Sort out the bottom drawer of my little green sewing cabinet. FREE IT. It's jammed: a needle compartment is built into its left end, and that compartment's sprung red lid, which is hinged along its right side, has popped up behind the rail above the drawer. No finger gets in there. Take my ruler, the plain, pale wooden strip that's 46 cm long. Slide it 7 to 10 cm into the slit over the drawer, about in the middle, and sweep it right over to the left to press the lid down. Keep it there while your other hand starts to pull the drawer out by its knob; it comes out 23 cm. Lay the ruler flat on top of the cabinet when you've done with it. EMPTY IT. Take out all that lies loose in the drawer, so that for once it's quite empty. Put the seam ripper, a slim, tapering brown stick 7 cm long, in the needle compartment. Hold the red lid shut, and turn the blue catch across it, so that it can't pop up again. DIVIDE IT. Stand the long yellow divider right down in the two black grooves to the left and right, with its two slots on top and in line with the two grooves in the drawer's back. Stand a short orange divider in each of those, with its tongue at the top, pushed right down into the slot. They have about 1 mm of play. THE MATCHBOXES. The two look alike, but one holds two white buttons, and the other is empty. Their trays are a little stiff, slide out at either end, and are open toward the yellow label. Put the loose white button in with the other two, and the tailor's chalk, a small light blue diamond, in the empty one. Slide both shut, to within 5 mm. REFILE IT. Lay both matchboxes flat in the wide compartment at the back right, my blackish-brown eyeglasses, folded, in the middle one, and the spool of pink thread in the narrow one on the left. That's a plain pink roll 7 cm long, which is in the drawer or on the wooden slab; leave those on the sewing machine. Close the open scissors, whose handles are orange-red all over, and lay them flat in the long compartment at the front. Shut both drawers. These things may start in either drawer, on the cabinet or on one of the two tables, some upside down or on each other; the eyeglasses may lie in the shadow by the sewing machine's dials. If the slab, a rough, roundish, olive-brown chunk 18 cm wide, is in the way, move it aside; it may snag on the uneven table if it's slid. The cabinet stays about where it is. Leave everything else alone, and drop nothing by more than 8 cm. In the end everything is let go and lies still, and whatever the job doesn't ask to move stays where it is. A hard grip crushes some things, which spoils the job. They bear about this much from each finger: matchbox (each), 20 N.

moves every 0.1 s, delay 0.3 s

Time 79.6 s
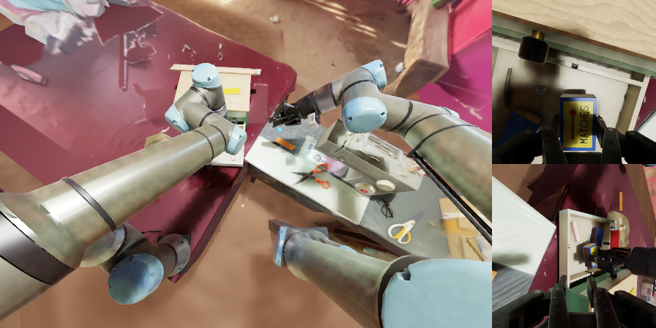C573 R525621336430571504429429504030 L476649337508600499596492526048

R431493504 L467475503482458476500
R431493503 L468476503479461476500
R431493503 L468476503476463477500
R431494503 L473481503477470481500
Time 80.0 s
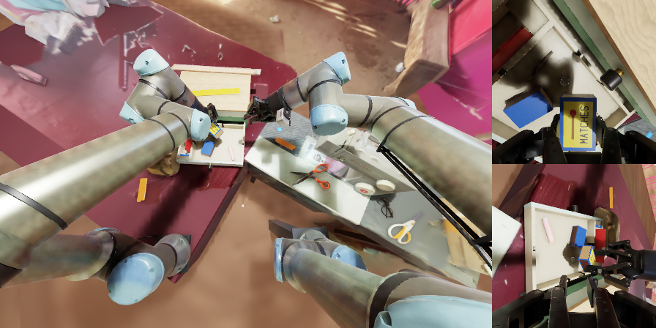C573 R496617337430571504429429504030 L463638338542591497557476579048

R431495503 L477483503479475484500
R439498503 L485490502486484489500
R448501502 L489493501490489493500
R466507502 L495498500496496497500
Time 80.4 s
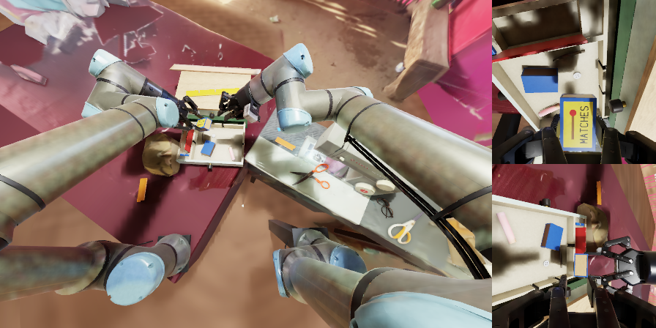C573 R471614338429571504429429504030 L453629339565576496515492599048

R479511501 L498500500
R492509501
R497505500
hold
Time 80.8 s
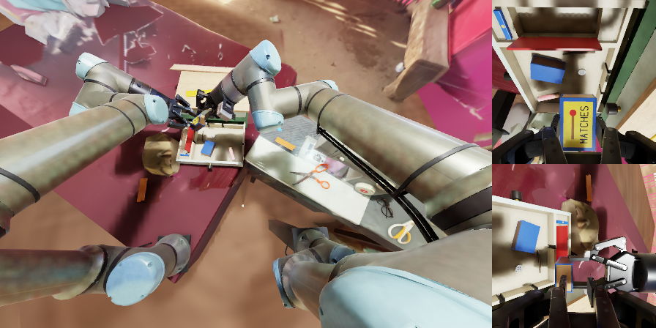C573 R457615339429571504429429504030 L450627339570571496506500600048

hold
hold
hold
hold
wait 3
